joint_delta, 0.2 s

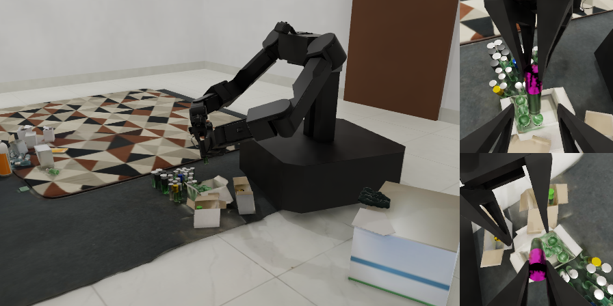R joints -40 23 55 -75 -54 34 54, 446 -22 259, 6 63 -78, 94 -30 -17, 18. L joints 53 -29 -80 65 39 -47 -4, 444 30 248, 0 -81 -58, -100 1 -1, 49. Camera 954 1681 879, -33 -88 -34, -94 35 0

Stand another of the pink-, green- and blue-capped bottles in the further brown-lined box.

R500500500500500500500488 L499505499495499502499501
